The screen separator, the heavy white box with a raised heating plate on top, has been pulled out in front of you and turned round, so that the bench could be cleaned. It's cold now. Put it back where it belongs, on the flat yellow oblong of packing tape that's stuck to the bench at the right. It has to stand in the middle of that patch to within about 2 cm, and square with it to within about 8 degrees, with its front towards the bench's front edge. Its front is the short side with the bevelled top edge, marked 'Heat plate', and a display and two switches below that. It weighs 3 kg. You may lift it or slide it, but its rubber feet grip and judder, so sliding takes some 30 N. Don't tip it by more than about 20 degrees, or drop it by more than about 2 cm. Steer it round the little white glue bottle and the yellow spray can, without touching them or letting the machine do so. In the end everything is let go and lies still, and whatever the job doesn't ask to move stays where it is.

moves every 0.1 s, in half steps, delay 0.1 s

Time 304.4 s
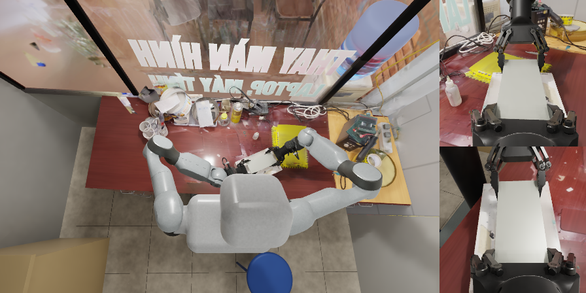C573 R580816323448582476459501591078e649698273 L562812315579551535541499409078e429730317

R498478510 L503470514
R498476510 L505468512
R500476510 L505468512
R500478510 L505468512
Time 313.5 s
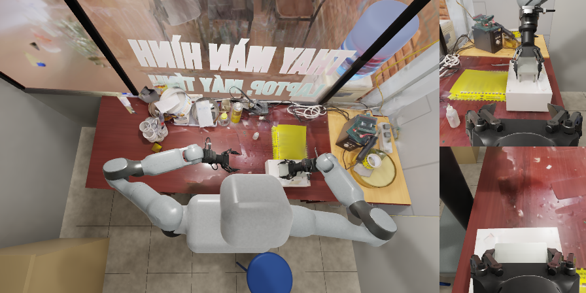C573 R597817307443582500500500600078e654706231 L537784315587549500501500400089e391727287

R498500502500500500482
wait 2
R500498504500500502490
R504494506
R506492508
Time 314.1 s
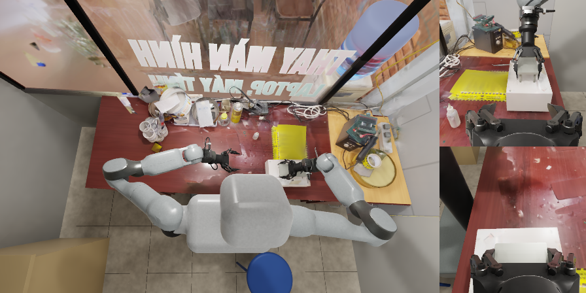C573 R597817307442582499500500600078e654706231 L537784315587549500501500400089e391727286

R508488510502500502490
R511482512502502506490
R513478513502504508490
R515476515500502508490
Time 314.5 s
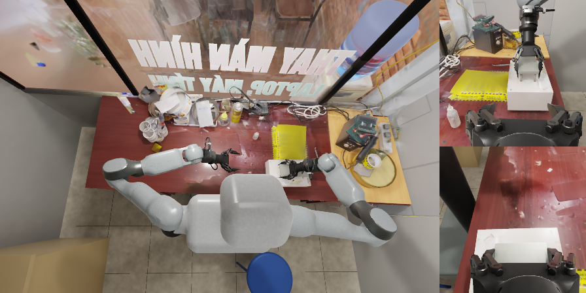C573 R598816307440580499499501600078e654706231 L537784315587549500501500400089e391727286

R513474513498500508490
R513472517496502508490
R513472521494502508490
R511474525494502506490
